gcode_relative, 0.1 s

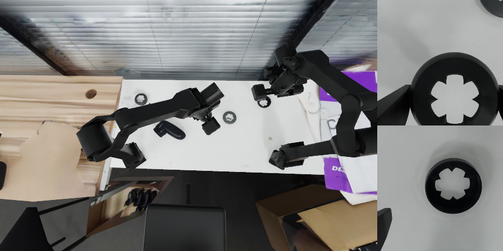R 263 -269 67, -1 0 -100, 17 -98 0, 85. L 188 9 55, 17 -27 -95, -84 -55 1, 57. Camera -26 53 723, 24 4 -97, 1 -100 -3

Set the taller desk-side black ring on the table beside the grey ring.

T1 G91 G1 X1.0 Y-2.7 Z0.5 A0.0 B0.0 C-0.8 S86.0
T2 G91 G1 X-1.5 Y-1.7 Z-10.1 A0.0 B-0.1 C-0.4 S46.4
